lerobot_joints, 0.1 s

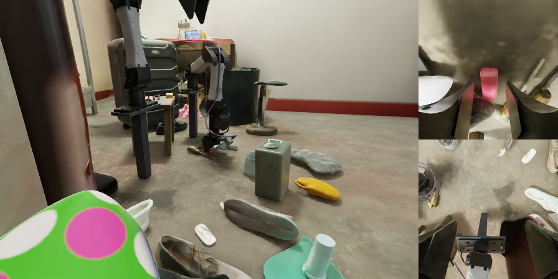R joints -10 84 109 -87 -5 -9, 270 -317 609, 47 1 -88, 1 -100 -1, 87. L joints -46 160 63 6 0 -36, 172 75 17, -1 1 -100, -17 -98 -1, 40. Camera 545 -1024 490, -30 89 -34, 95 32 0
{"right_j1.pos": -10.2, "right_j2.pos": 84.2, "right_j3.pos": 109.2, "right_j4.pos": -87.4, "right_j5.pos": -5.4, "right_j6.pos": -9.4, "right_grip.pos": 100, "left_j1.pos": -45.5, "left_j2.pos": 160.3, "left_j3.pos": 63.1, "left_j4.pos": 6.4, "left_j5.pos": 0.0, "left_j6.pos": -35.5, "left_grip.pos": 46}

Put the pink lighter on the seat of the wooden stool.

{"right_j1.pos": -10.2, "right_j2.pos": 84.2, "right_j3.pos": 109.2, "right_j4.pos": -87.4, "right_j5.pos": -5.4, "right_j6.pos": -9.4, "right_grip.pos": 100, "left_j1.pos": -45.6, "left_j2.pos": 161.4, "left_j3.pos": 63.6, "left_j4.pos": 7.0, "left_j5.pos": -0.3, "left_j6.pos": -35.7, "left_grip.pos": 40}
